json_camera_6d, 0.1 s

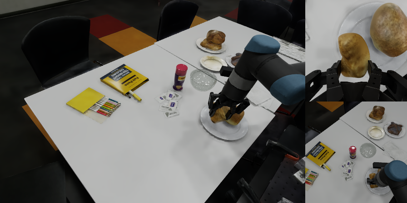R 248 47 727, -16 69 70, 98 18 5, 49. Camera 608, 7 -70 -71
{"arm": {"position": [0.248, 0.047, 0.727], "rotation": [0.088, -0.701, 0.707, 0.983, 0.178, 0.054], "gripper": 0.049}}

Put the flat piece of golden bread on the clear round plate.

{"arm": {"position": [0.246, 0.066, 0.743], "rotation": [0.089, -0.700, 0.708, 0.983, 0.178, 0.052], "gripper": 0.039}}
